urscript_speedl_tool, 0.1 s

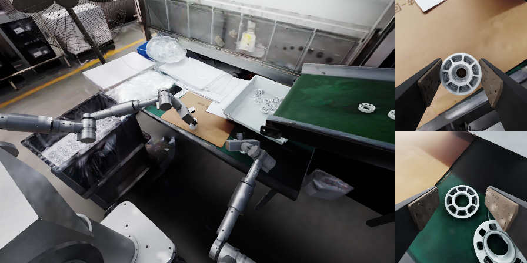R 220 792 577, -2 72 69, 100 0 3, 62. L -26 755 710, 44 87 22, 45 0 -89, 46. Camera 814, 0 77 64, 100 0 0

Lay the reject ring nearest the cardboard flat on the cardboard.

speedl(in_tool([0.001, 0.003, 0.003, 0.00, 0.00, 0.00]), a=5) # right
rq_move(54) # right
speedl(in_tool([0.000, 0.000, 0.000, 0.00, 0.00, 0.00]), a=5) # left
rq_move(153) # left
